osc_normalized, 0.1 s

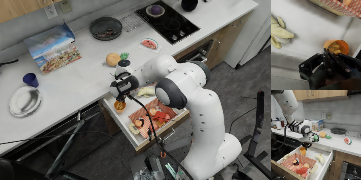R 545 225 120, -8 10 -99, -64 76 13, 4. Camera -86 351 1239, 51 -17 -84, -32 -95 0

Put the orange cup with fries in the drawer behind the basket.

[-0.001, 0.000, -0.020, 0.000, 0.000, 0.000, 1.00]
